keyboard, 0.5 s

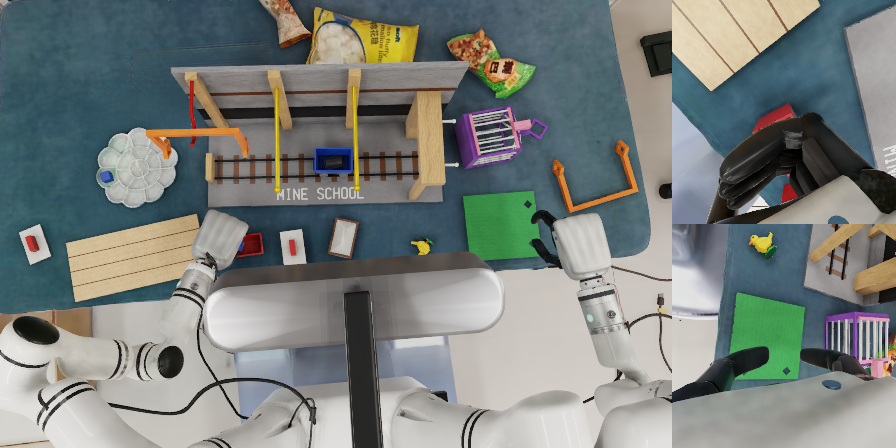R 367 978 135, -42 85 31, -17 -41 90, 29, tips 1 100 119, -13 126 147, -18 70 92, -34 75 80, -51 77 69. L -201 1086 122, 16 98 -6, 38 -1 93, 19, tips -2 99 115, 17 119 145, 20 69 88, 37 74 78, 53 78 69. Camera 1127, 0 99 15, 100 0 0

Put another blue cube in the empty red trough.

R> z6 L> z14 thumb 0 -1 2 index 0 3 1
